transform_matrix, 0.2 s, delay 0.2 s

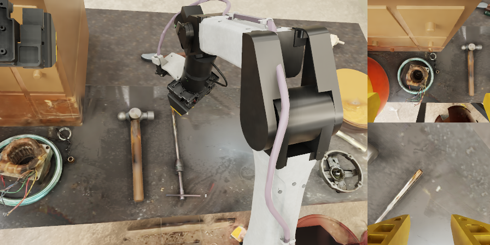R 396 -138 71, 3 -1 -100, 68 -74 3, 37. L 278 159 380, 47 1 -88, 2 -100 0, 94. Camera 1 -4 702, 47 -16 -87, -8 -99 14
right matrix: 0.735 0.677 0.032 0.396 0.677 -0.736 -0.008 -0.138 0.018 0.028 -0.999 0.071; gripper: 0.037
left matrix: 0.882 0.017 0.471 0.278 0.013 -1.000 0.011 0.159 0.471 -0.004 -0.882 0.380; gripper: 0.094

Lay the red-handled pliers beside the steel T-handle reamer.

right matrix: 0.190 0.978 0.082 0.511 0.982 -0.191 -0.006 -0.161 0.010 0.082 -0.997 0.086; gripper: 0.045
